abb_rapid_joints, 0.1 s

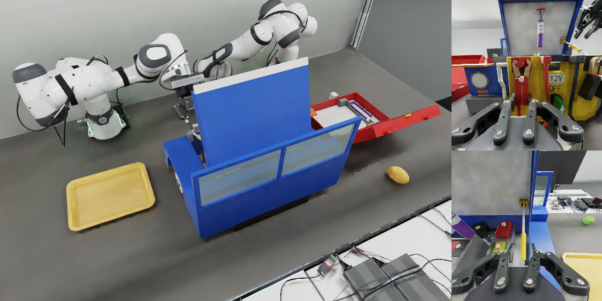R joints -43 76 108 -141 -116 81 96, 475 -193 306, 75 1 -66, 1 -100 0, 42. L joints -33 56 -53 -132 119 58 -157, 287 75 111, 100 0 -6, 1 -100 1, 31. Camera 1335 -459 1077, -64 29 -71, 41 91 0
T_ROB_R: MoveAbsJ [-42.8,76.5,107.5,-141.1,-115.8,80.7,96.2], vmax, fine, tool0;
T_ROB_R: g_MoveTo 41.8;
T_ROB_L: MoveAbsJ [-33.1,56.3,-52.5,-132.0,118.7,58.4,-157.5], vmax, fine, tool0;
T_ROB_L: g_MoveTo 30.6;

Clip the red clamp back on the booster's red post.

T_ROB_R: g_MoveTo 42.2;
T_ROB_L: MoveAbsJ [-32.7,56.0,-52.8,-132.5,118.5,58.2,-157.6], vmax, fine, tool0;
T_ROB_L: g_MoveTo 0.2;
